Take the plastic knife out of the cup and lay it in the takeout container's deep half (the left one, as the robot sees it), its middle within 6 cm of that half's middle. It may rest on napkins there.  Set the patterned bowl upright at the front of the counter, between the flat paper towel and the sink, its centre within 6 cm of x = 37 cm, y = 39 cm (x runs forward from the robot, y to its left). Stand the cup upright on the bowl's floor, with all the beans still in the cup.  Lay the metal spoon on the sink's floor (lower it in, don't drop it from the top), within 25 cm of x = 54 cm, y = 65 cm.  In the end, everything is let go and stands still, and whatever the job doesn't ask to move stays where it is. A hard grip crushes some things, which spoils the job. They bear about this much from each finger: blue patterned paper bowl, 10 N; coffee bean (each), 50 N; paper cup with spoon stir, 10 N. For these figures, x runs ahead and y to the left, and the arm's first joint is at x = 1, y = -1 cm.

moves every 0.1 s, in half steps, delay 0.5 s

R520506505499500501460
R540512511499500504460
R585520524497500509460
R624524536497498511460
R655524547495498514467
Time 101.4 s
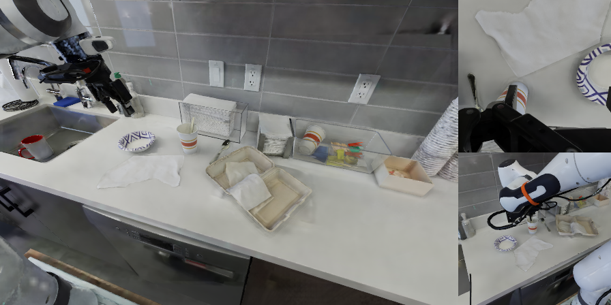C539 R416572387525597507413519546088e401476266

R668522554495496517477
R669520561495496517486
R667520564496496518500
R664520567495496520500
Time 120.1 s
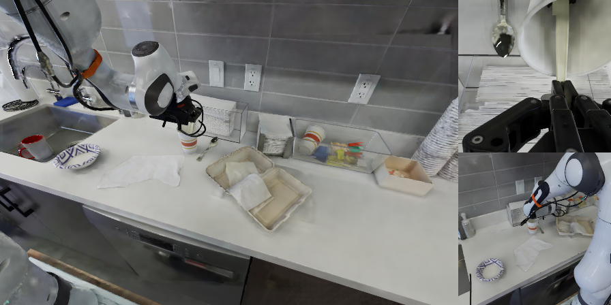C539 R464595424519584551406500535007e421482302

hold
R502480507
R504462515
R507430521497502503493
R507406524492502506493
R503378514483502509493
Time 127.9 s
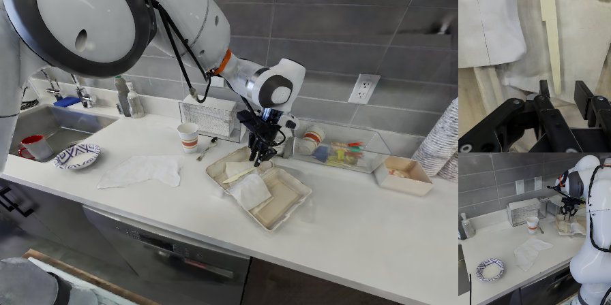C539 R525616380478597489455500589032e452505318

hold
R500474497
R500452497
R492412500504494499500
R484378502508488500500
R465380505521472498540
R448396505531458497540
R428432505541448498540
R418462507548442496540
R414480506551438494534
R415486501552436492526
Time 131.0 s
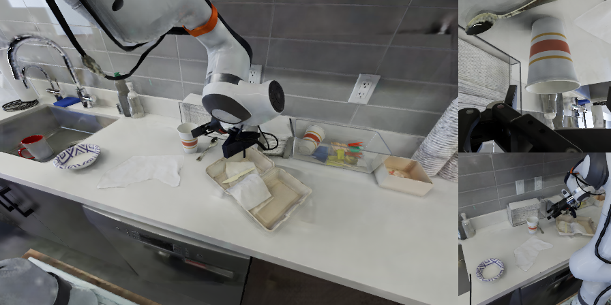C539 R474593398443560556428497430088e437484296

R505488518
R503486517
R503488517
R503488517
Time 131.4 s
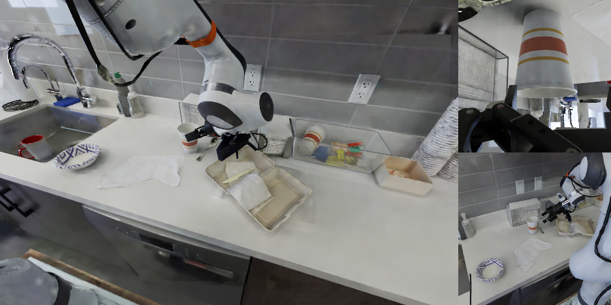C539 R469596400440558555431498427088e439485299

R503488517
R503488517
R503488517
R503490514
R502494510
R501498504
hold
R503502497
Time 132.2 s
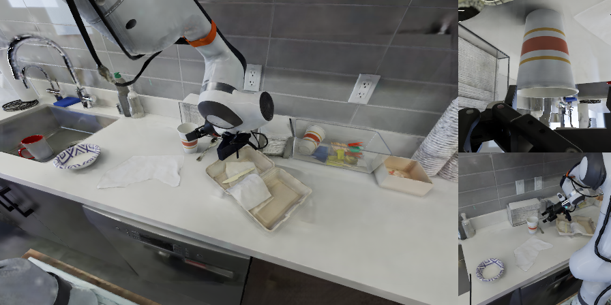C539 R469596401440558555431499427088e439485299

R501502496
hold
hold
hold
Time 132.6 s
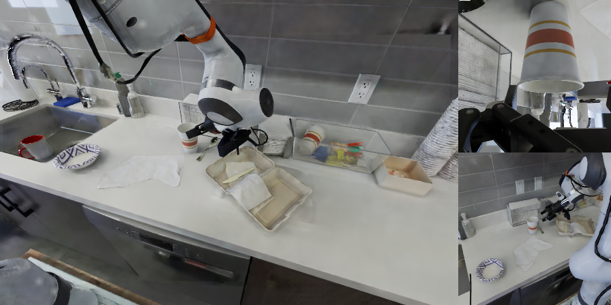C539 R469595403440558556432500427088e439486299

R496498499
hold
hold
hold
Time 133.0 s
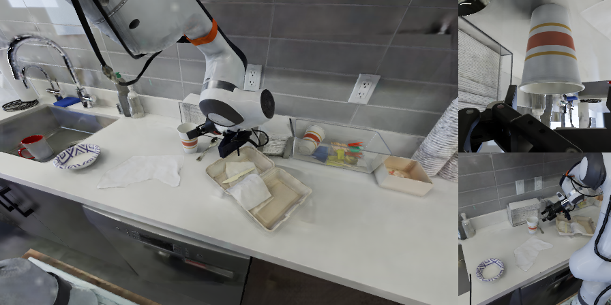C539 R469595403440558556432500427088e440486299

hold
R493510504
R489522511
R483536520
R482546527
R481552534
R481550540
R478546540
R478542540
R477538541
R475536540
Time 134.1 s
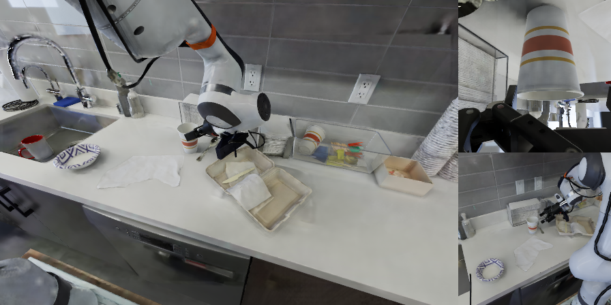C539 R466600404439557554433498426088e441487301

R478534537
R479532536
R488524527
R496516518
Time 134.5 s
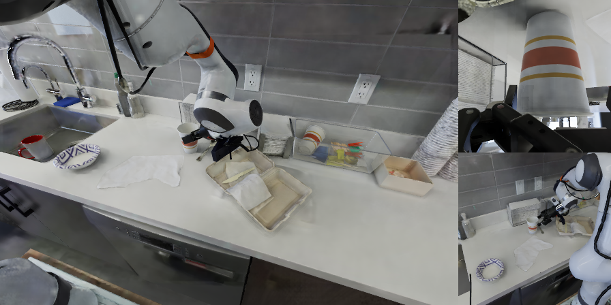C539 R462605409438557554433498426088e443490305

R502510513
R506508511
R506508508503502497491
R506508508503502497491
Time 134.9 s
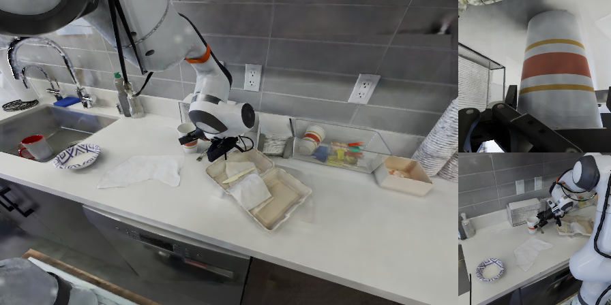C539 R458609413438557554433498426088e443491307

R504508507503502497494
R504508507
R504508507
R504508507
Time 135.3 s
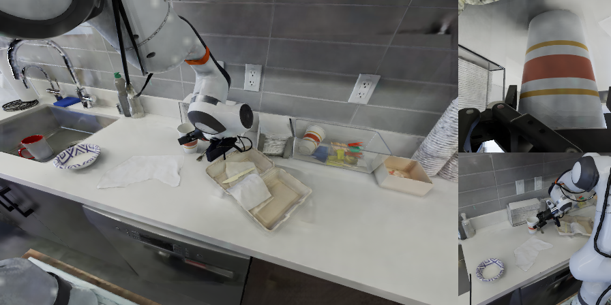C539 R458609413438557554433498426086e444492308

R504508507
R503506506
R503506506
R501506504
R501494501
R499482499
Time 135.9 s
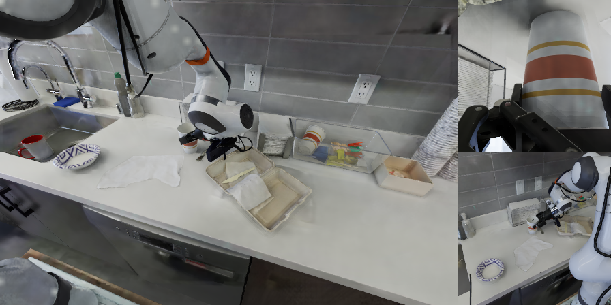C539 R458610414438557554433498426079e444492308

R499468496
R496456493
R494434489
R491414483
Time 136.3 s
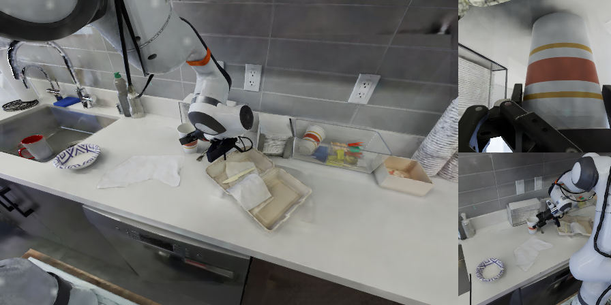C539 R458610414439557555433499426079e444492308

R487414479
R485422472
R485448466493502502500
R485472463492500503500
R487488465492500503500
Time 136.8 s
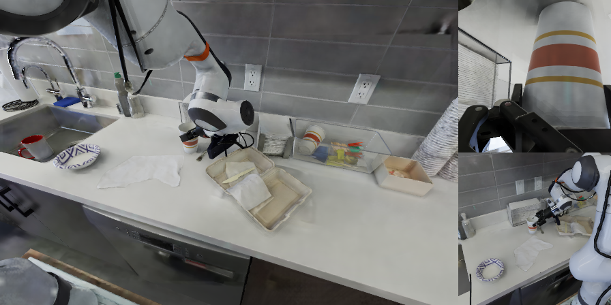C539 R459604415440557556433502426079e442490306

R488496466492500503500
R488496469492500503500
R490494470492500503500
R491492472492500503500
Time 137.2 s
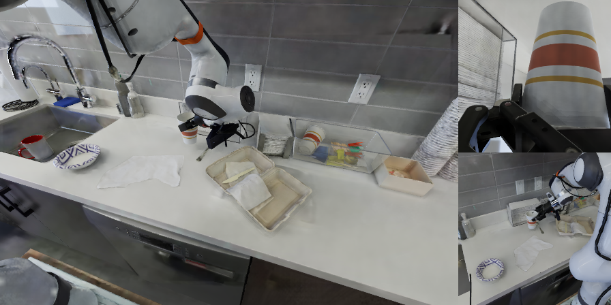C539 R459595416441556558432504427079e439487304

R491492472493500502500
R491492472493500502500
R491492472493500502500
R491492472493500502500
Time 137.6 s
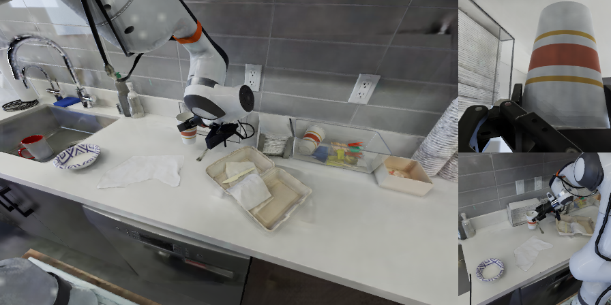C539 R458596415440556557432503427079e438487303

R492492473493500502500
R491490475493500502500
R493492482
R494494486
R494496489
R496498490
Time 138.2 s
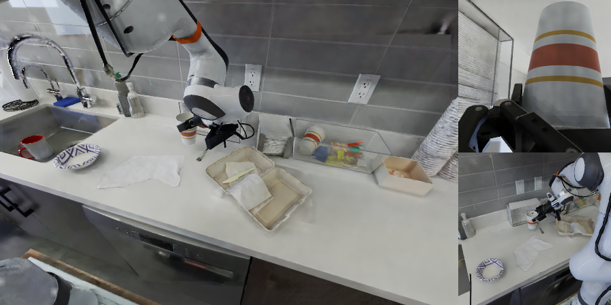C539 R458596415440556557432502427079e438487303

R497498492
R498498493
R499496496
R499498496
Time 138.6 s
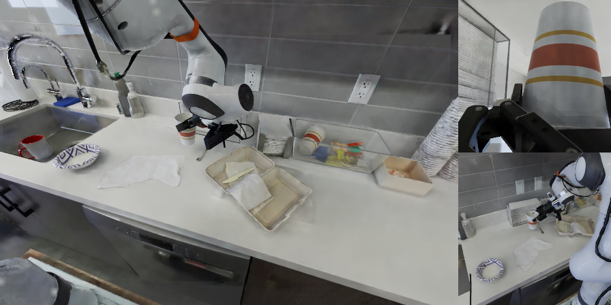C539 R458595413440557557432501427079e437486302

R497498497
hold
hold
R480498495500496500500
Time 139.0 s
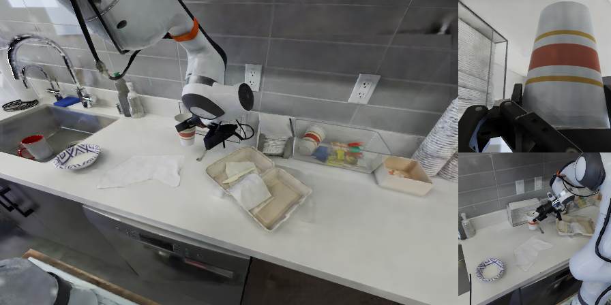C539 R457595412440557556432500427079e436486301

R462498491500492500500
R422498483500486500500
R389498479501480499500
R357498473504476496500
R337496467506472494500
R328494465508470494500
R328494465508470494500
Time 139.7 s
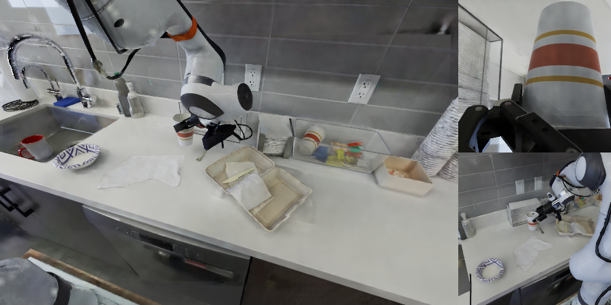C539 R454594411438557554434499425079e435485300

R331492465511472494500
R333492469513474496500
R334494470513474496500
R335494472513474496500
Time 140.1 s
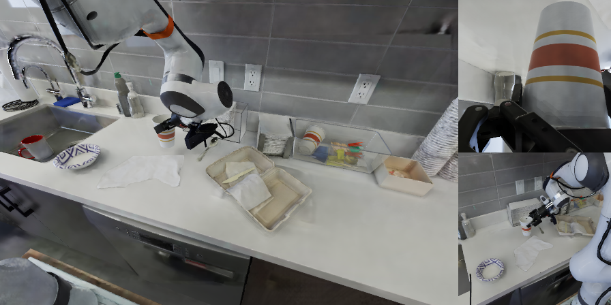C539 R431594406431557544445497416079e428482298

R338496474513474496500
R338496477513474496500
R338496477514476494500
R337496479513476496500
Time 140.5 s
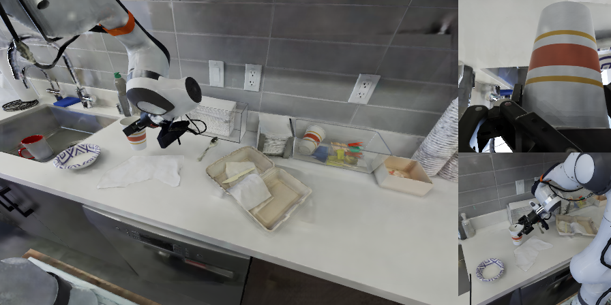C539 R404594400424557532460498408079e420479295

R351496481513478496500
R364496485513480496500
R398496496513486498500
R425496503511490500500
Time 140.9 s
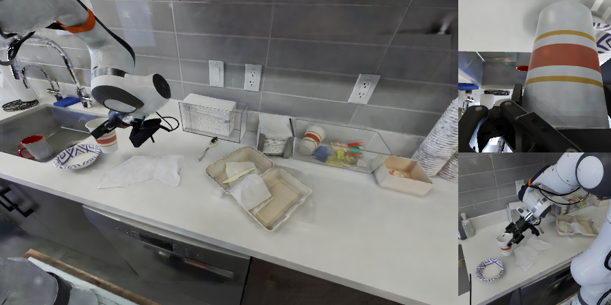C539 R378593394420557520475500403079e413478292

R458496512510496501500
R479494519509500503500
R488494524509504503500
R490494524509504503500
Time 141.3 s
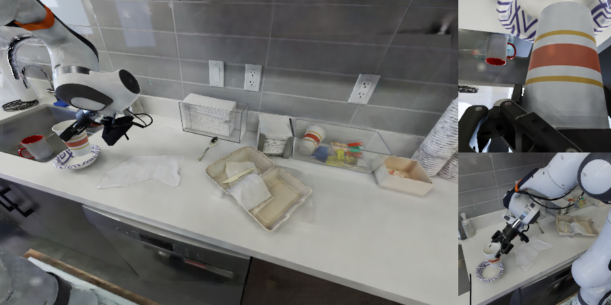C539 R356593388419558510489502401079e409478291

R490494524509504503500
R490494524509504503500
R490494524509504503500
R490494524509504503500
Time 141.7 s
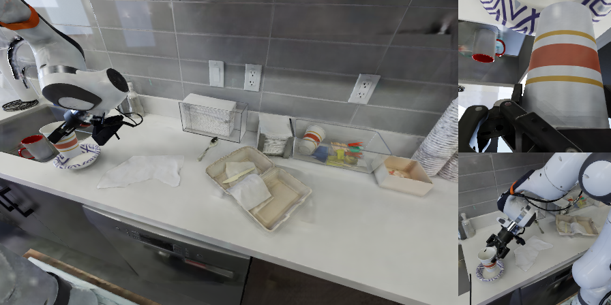C539 R352593387419558508491502400079e407477291

R490496524509504503500
R490496524509502503500
R492496520507502501500
R490496519507500501500
R490496519507500501500
R490496519507500501500
R490496519507500501500
R490496519507500501500
R490496516
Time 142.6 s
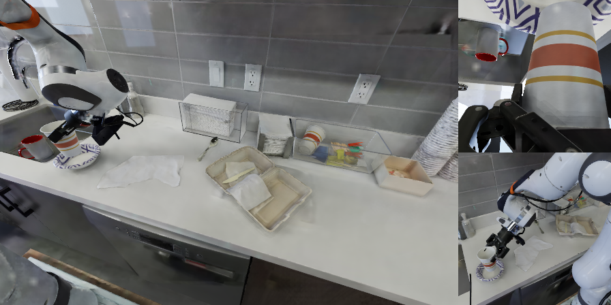C539 R352593388419558510490503401079e407477291

R493498513
R496502507
R497504506
R499504504
R499504504
R499504504
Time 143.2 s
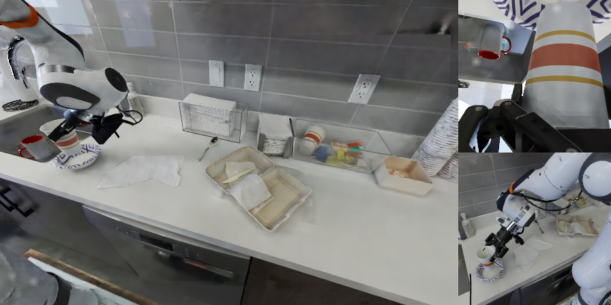C539 R351592389419558511490506401079e407478291

R499504504
R499504504
R499504504
R499502504
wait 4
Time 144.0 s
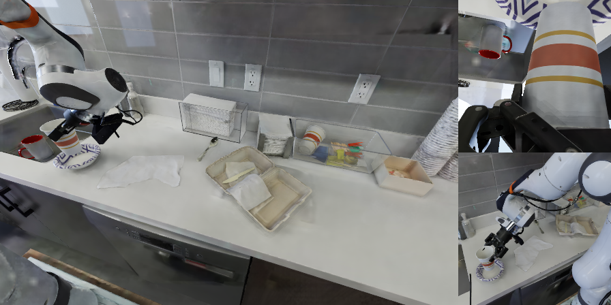C539 R351592390419557512490506401079e407478291

hold
hold
R494518503
R490538507
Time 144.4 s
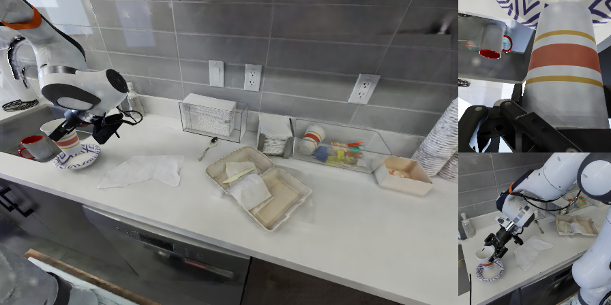C539 R351593390419557511490506401079e408478292

R490560507
R490574504
R494568503
R496558501
R497544500
R500534497
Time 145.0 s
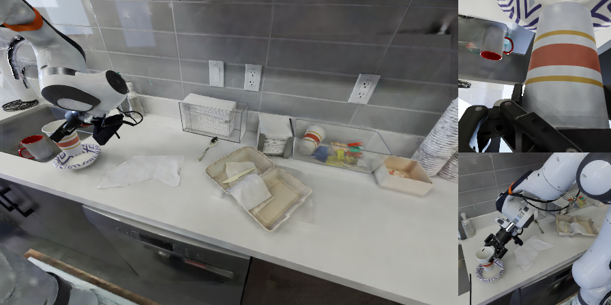C539 R351595391419558512490507401079e409478294

R499520499
R500512500
R500504500
hold
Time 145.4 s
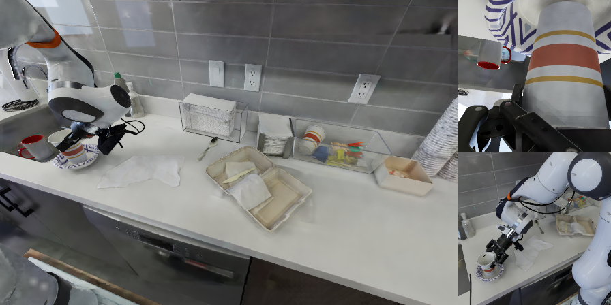C539 R350606390419557512490506401079e412481302

hold
hold
R500502500500500500509
R500502500500500500509
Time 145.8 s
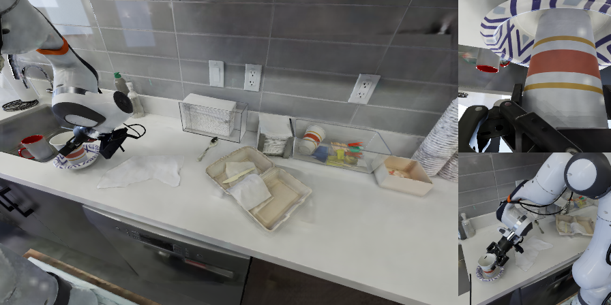C539 R350608390419557511490506401079e413482304

R500502500500500500506
hold
hold
hold
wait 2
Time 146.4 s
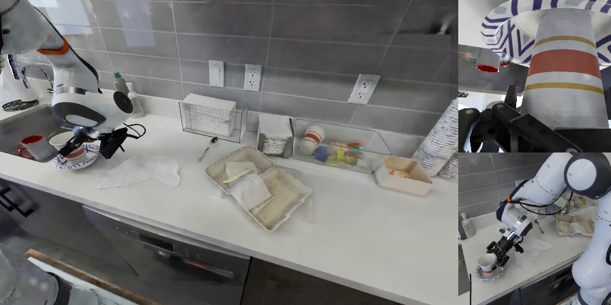C539 R350608390419557512490506401088e413482305

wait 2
R517498494
R531496488
R546490481
R556486471
R567464459
R577442449
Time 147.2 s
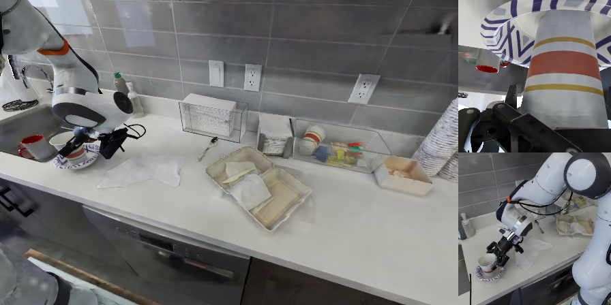C539 R351608390419557512490506401088e413482305

R591420443497498497500
R598404439494500494500
R617420449483516489500
R629440461473532485500
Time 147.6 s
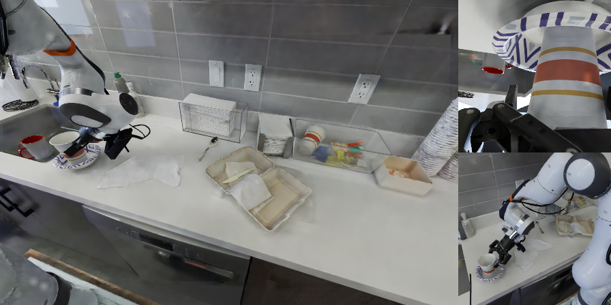C539 R356608391419557514488507401088e414482304

R637470477462548482500
R638492486456558482500
R640508496453564480500
R640516502452566478500
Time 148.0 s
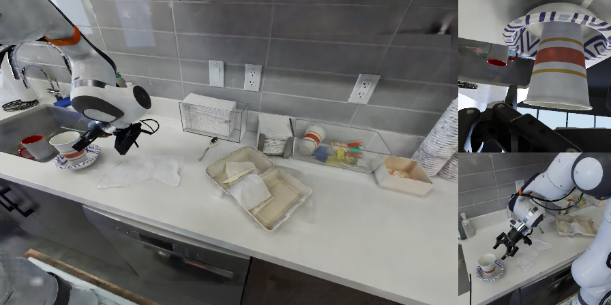C539 R370597389419556516486508401088e412478294

R639518506452568478500
R640516510453568480500
R642512517454568481460
R643510522454570481460
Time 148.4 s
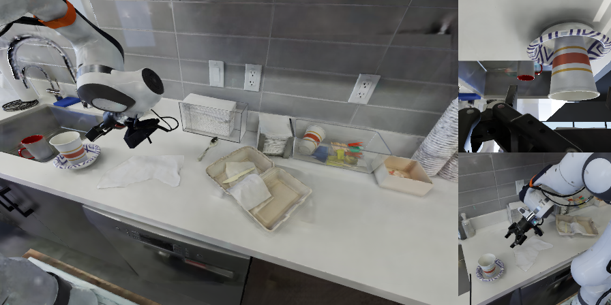C539 R391593392429565527460495408088e410476285

R643512527454570481460
R642516532454570484460
R641518536454572484468
R643522539456572485477
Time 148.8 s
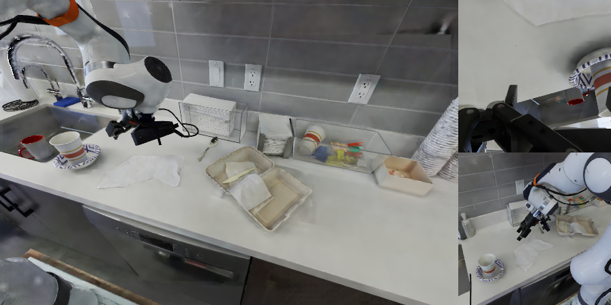C539 R412596395447578534431483430085e410476284

R644522541457572484486
R644522541457572484500
R645522543459574482500
R645522543459574482500
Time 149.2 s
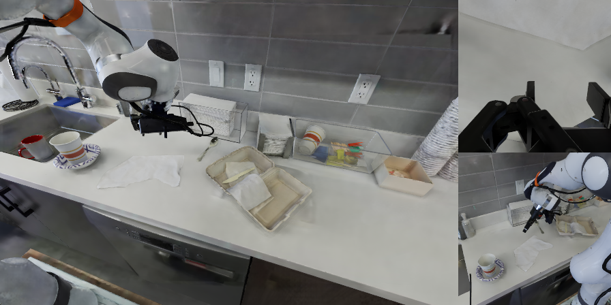C539 R433597399467589531410480462047e414477287

R639536537459572485500
R634552537460568487500
R604580531467554488500
R577602524474540489500
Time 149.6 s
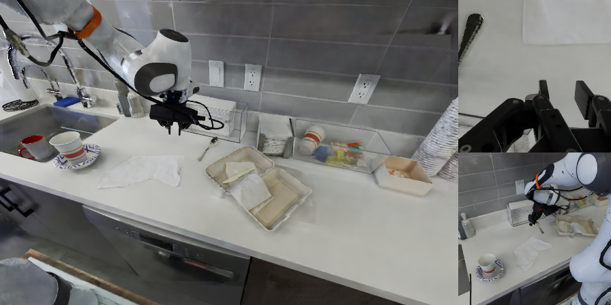C539 R451599404483596523402484494033e421479294

R545598513482526493500
R526584505487516496500
R518548504493510496500
R517518503496508493500
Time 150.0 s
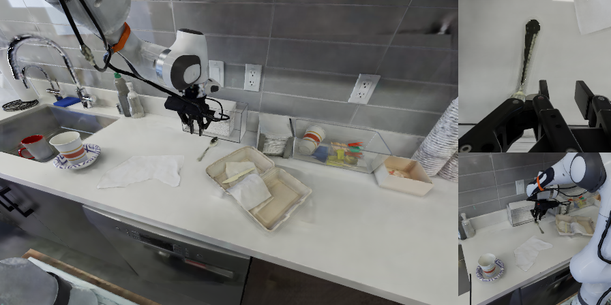C539 R472605410497600508405494532033e432486306

R517498500497508492500
R514492497497508492500
R513492496497506494500
R513494493497506494500
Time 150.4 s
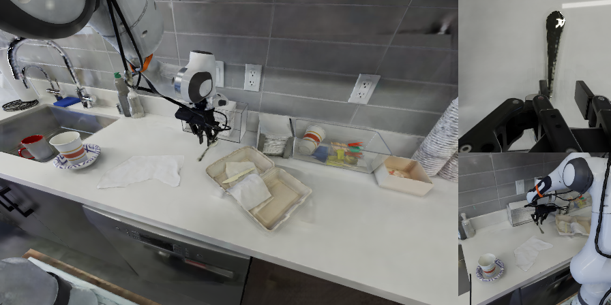C539 R476619411497600501408497539033e438493314

R513496490497506494500
R513496490497506494500
R513496490497506494500
R511496491497506494500
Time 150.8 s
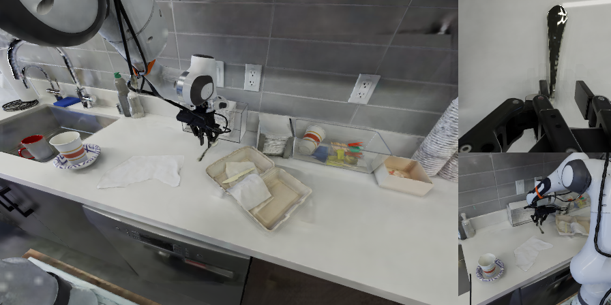C539 R476620412497600501408497540033e439495316

R511496491497506494500
R508496491497504494500
R508496491497504494500
R508496491497504494500
R508496491496504496500
R507496493497504497500
R507496493
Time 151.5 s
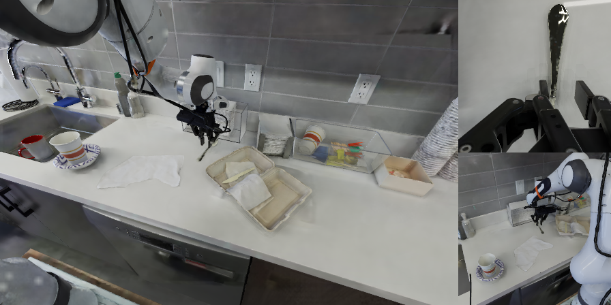C539 R477620412498600501409498541033e439495316

R507496493
R507496493
R507496493
R507496493
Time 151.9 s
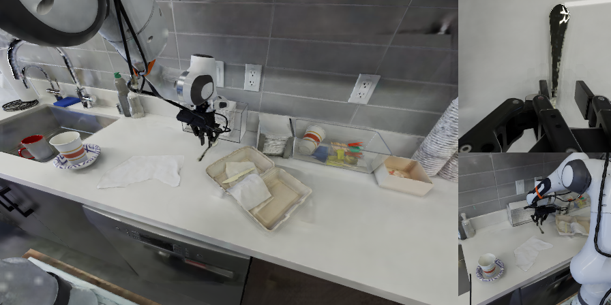C539 R477620412498600501409498541033e439495316

R504496493
R503496494
R501498493
R501498493
R500498494
R500498494
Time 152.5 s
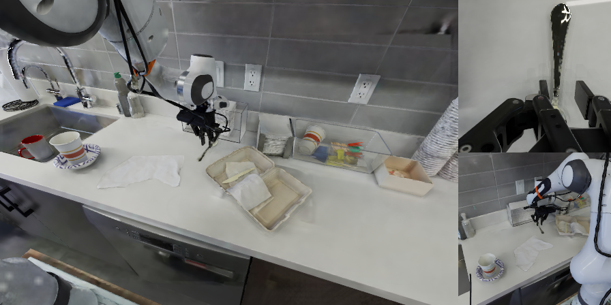C539 R478619412499600501409499542033e439495316

R500498494
R500498494
R500498494
R500498494
R499496496
R497496497
R497496497
R496498499
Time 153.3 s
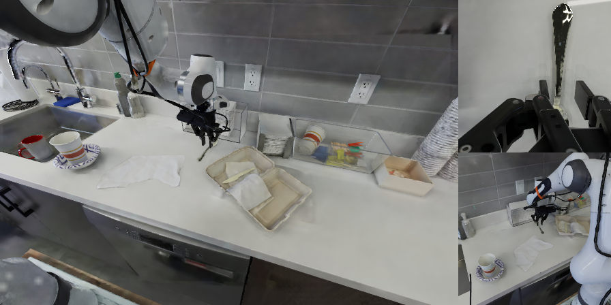C539 R478619412500600500409500542033e439495316

R496498499
R497498500
R497496500
R497498500
R497498500
R497512500500502500500
R497526500
R497538500500504500500
R497548500
R497542503
R500530506
R502520507504500499467
